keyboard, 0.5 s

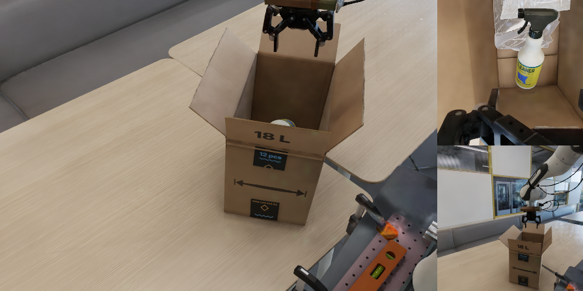R 174 530 825, 3 100 -8, -95 5 29, 84. Camera 877, 0 71 71, 100 0 0

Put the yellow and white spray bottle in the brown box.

> r20
